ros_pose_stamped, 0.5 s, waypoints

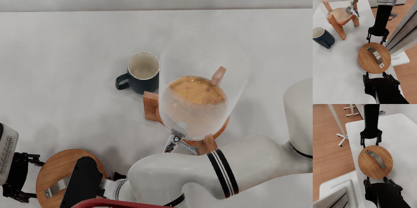R 193 95 54, 14 33 -93, 93 -37 1, 59. L 238 250 56, -5 -38 -93, -98 19 -2, 59. Camera 104 -4 770, 38 -3 -93, -8 -100 0
right_pose: {position: {x: 0.1925, y: 0.0950, z: 0.0536}, orientation: {x: -0.812, y: -0.554, z: -0.155, w: 0.100}}
right_gripper: {position: 0.0594}
left_pose: {position: {x: 0.2380, y: 0.2504, z: 0.0562}, orientation: {x: 0.623, y: -0.758, z: 0.130, w: 0.143}}
left_gripper: {position: 0.0594}

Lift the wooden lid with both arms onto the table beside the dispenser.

right_pose: {position: {x: 0.1918, y: 0.1111, z: 0.0496}, orientation: {x: -0.805, y: -0.554, z: -0.174, w: 0.120}}
left_pose: {position: {x: 0.2289, y: 0.2371, z: 0.0442}, orientation: {x: 0.621, y: -0.754, z: 0.136, w: 0.163}}
